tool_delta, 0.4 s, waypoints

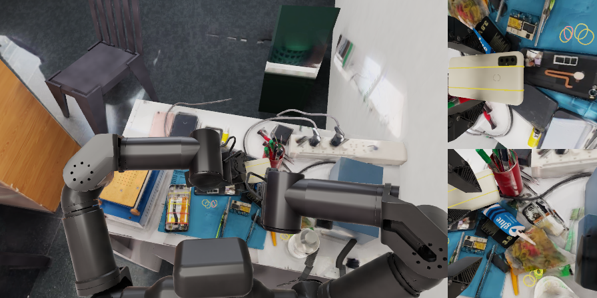R 125 966 309, -2 96 29, -11 29 -95, 99. L 71 991 390, 37 88 30, -19 -24 95, 75. Camera 1093, -1 90 43, 100 1 0

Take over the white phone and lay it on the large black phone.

R500500500500500500501 L565633522486507434480
